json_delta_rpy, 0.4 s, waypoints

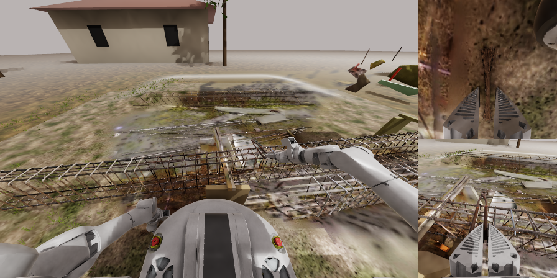R 583 -366 416, 69 20 -70, 28 -96 0, 12. L 282 387 18, -4 14 -99, -97 -26 0, 44. Base. Camera 41 25 985, 78 1 -62, 0 -100 -1

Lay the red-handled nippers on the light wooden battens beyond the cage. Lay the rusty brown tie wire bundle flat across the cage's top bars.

{"right": {"position": {"x": -0.5, "y": 0.5, "z": -0.3}, "rotation": {"roll": -0.2, "pitch": 0.9, "yaw": 0.1}, "grip": 0.00}, "left": {"position": {"x": 3.1, "y": -2.8, "z": -0.7}, "rotation": {"roll": 0.2, "pitch": 0.3, "yaw": 0.2}, "grip": 0.00}, "base": {"forward": -1.1, "left": 0.0, "turn_left": 0.0}}
